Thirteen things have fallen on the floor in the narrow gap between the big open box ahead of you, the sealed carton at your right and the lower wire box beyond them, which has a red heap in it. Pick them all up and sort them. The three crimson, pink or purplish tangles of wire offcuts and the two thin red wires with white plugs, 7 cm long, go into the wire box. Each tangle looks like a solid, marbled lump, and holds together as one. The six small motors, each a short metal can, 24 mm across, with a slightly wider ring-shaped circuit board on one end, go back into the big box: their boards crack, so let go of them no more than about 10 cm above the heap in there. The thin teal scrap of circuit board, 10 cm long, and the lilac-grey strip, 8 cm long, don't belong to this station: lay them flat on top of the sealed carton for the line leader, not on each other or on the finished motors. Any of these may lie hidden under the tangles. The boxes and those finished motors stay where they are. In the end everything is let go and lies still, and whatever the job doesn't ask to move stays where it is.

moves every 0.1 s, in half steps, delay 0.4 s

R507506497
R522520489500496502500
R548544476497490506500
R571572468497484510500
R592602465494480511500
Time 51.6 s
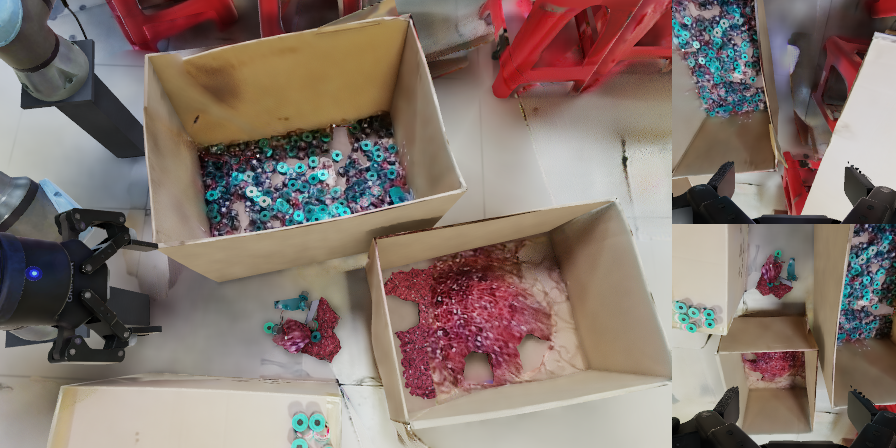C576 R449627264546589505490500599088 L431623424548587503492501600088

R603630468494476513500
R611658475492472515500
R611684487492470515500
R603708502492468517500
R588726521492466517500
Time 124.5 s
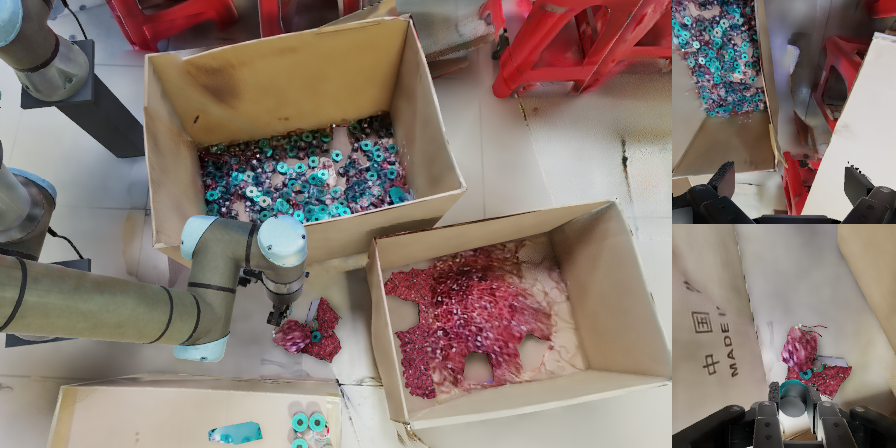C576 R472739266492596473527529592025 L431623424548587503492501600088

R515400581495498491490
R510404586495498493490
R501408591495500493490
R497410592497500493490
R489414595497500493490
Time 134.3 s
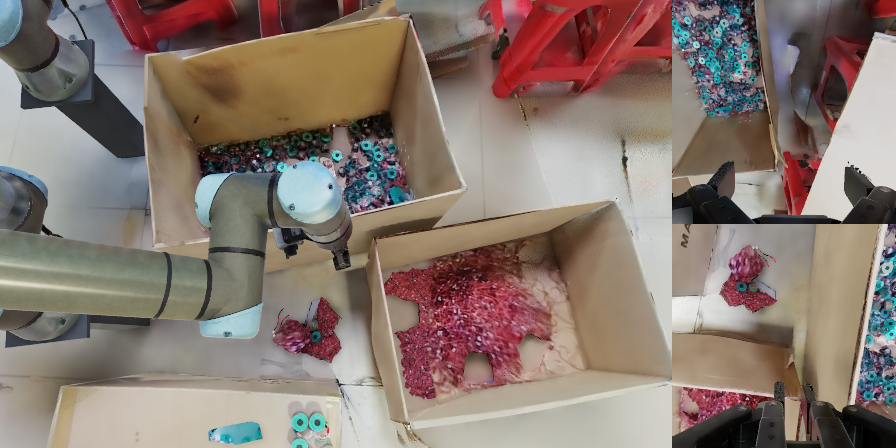C576 R502716293513599499473504596017 L431623424548587503492501600088

R405734440496456512500
R390714450496458512500
R380690461498462512500
R377662470499464510500
R382634479501468508500
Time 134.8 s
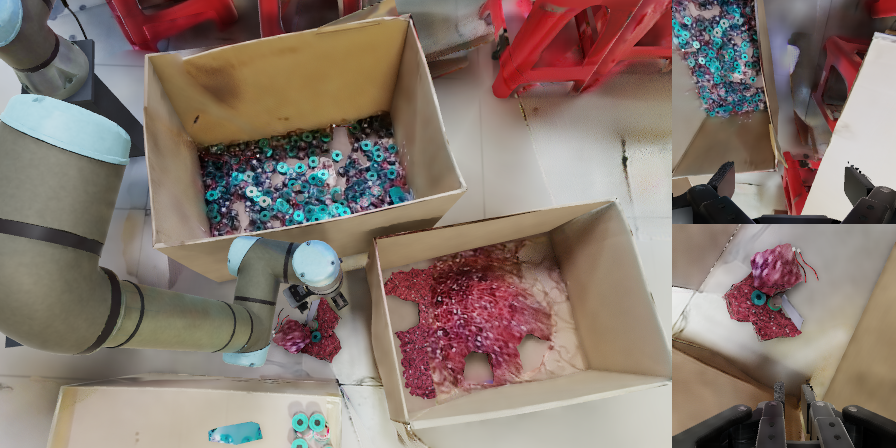C576 R493769277506600498443506582017 L431623424548587503492501600088

R396604489501474506500
R420574495501482506500
R448544499499488504500
R476520499500494502500
R492506499
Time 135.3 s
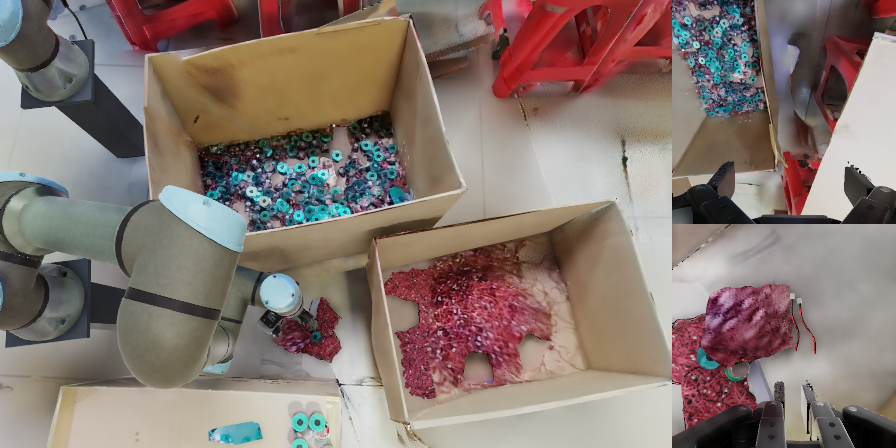C576 R468808270500600497422502562017 L431623424548587503492501600088

hold
hold
hold
hold
R496514499
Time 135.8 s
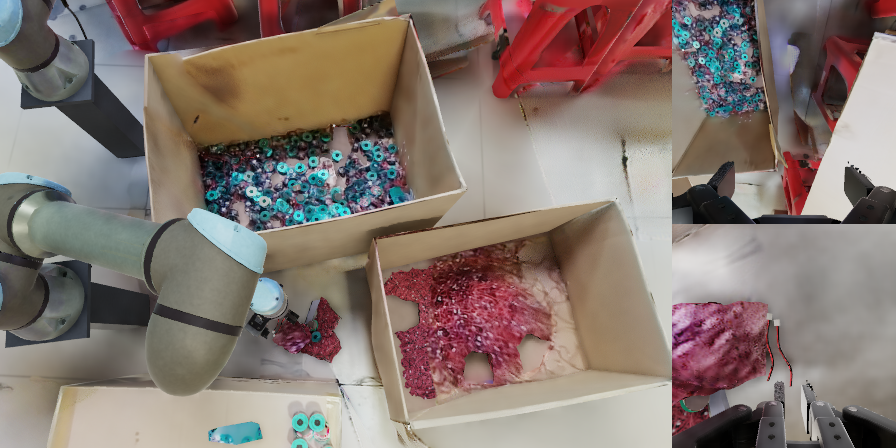C576 R459815269498600497418500557017 L431623424548587503492501600088

R492524499
R494524499
R498524498
R500526498
R500532498
R500532500
R502526498
R500518500
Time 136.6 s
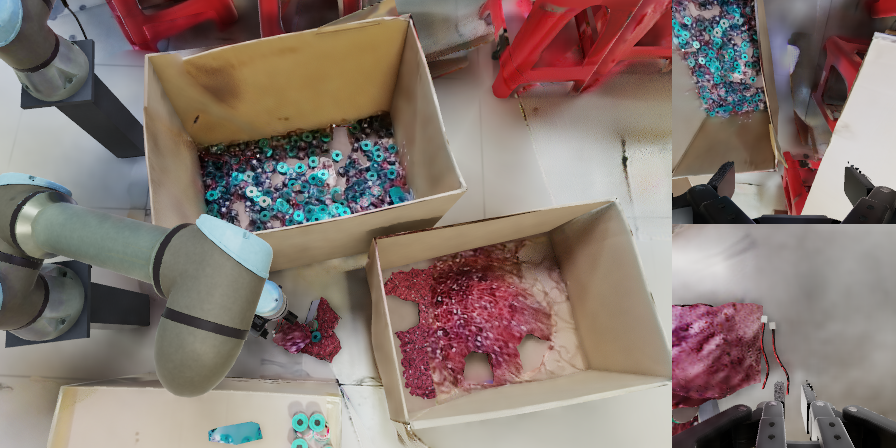C576 R458820269498600497418500557017 L431623424548587503492501600088

R500512500
R500510500
R502506500
R502502500500500500483
R502500500500500500483
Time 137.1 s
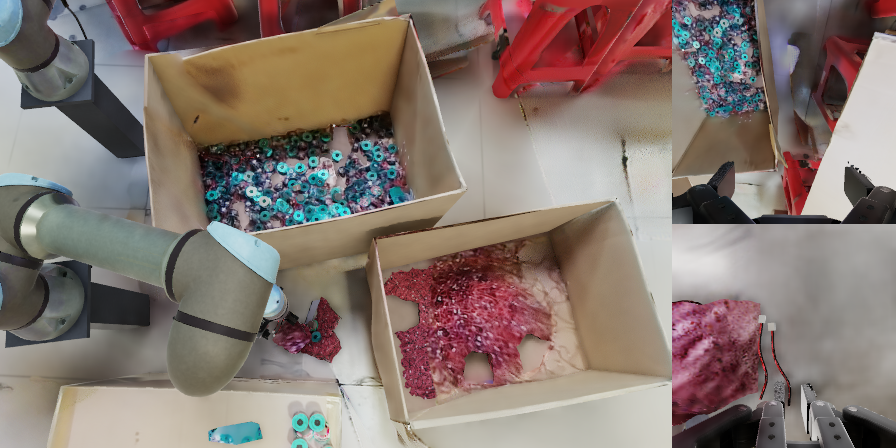C576 R458825269498600497418500557017 L431623424548587503492501600088

R500500500500500500485
hold
hold
hold
hold
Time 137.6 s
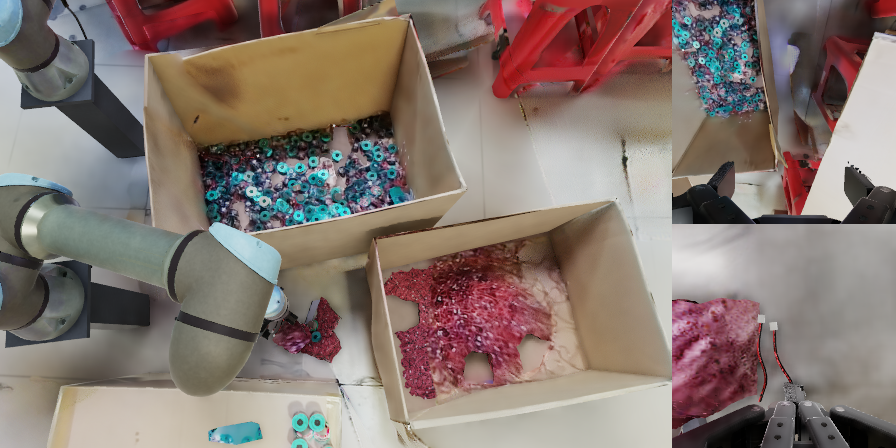C576 R458826269498600497418500557001 L431623424548587503492501600088

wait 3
R502476500
R504452501
R516414502
R523398505500498500500
R535386507500494500500
R539390510500492500500
R549392511500490500500
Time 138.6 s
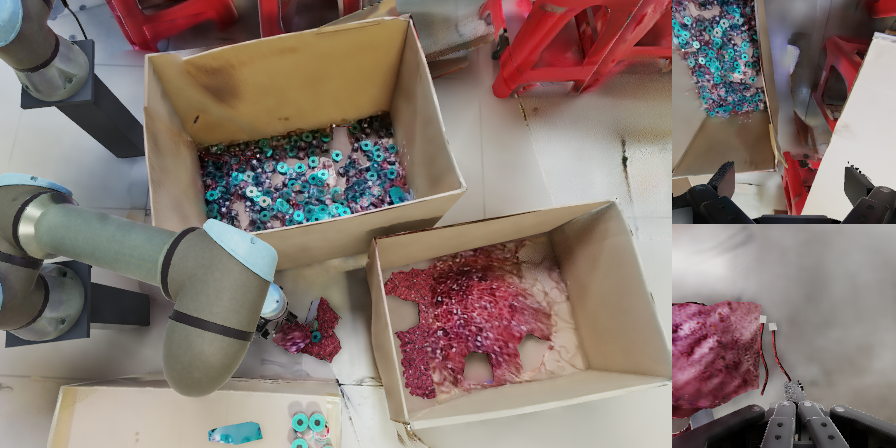C576 R458821269498600497418500557001 L431623424548587503492501600088

R551392511500490500500
R555394512500490500500
R557398512500490498500
R561402513500490498500
R561402513500488498500
